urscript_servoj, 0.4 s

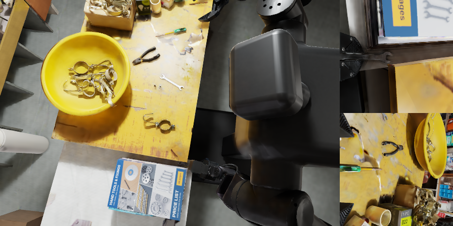R joints -54 -105 133 -93 -69 -54 17, 227 -507 129, 76 33 -57, 40 -92 0, 103. L joints 51 21 -16 -120 19 30 23, 115 176 -100, 45 -4 -89, -11 -99 -1, 9. Camera 230 165 1047, 3 -20 -98, -99 -15 0
servoj([-0.9466, -1.8354, 2.3199, -1.6278, -1.1983, -0.9375, 0.2907]) # right
rq_move(0) # right
servoj([0.8825, 0.3705, -0.2858, -2.0996, 0.3350, 0.5314, 0.3935]) # left
rq_move(232) # left

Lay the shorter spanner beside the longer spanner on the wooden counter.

servoj([0.8971, 0.3730, -0.2803, -2.1274, 0.3367, 0.5452, 0.3964]) # left
rq_move(255) # left
